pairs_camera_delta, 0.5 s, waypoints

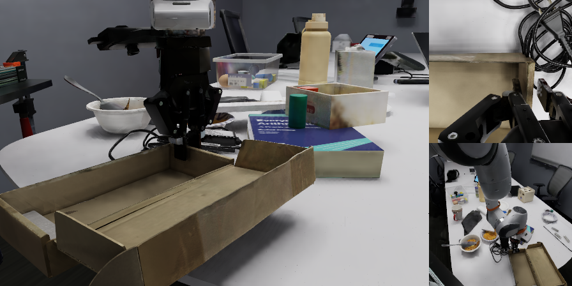R -40 10 549, 1 95 30, 67 -23 71, 25. Camera 210, 0 -96 -30

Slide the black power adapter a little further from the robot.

position x=-1 y=-29 z=-10 rotation rx=+0.0 ry=+0.1 rz=+0.0 grip=+43
